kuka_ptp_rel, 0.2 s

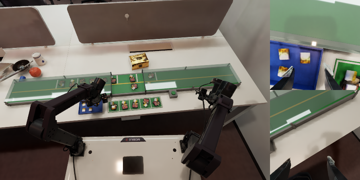R joints -35 51 48 -46 -7 -6, 225 -434 167, 57 -28 -77, -44 -90 0, 57. L joints -25 82 50 -43 -12 -36, 274 213 44, 28 7 -96, 23 -97 -1, 52. Camera -166 0 866, 54 -2 -84, -3 -100 1

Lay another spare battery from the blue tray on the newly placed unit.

R: GRIP(57.7)
L: PTP_REL {A1 1.47, A2 -0.35, A3 -0.39, A4 0.33, A5 0.44, A6 1.43}
L: GRIP(52.8)
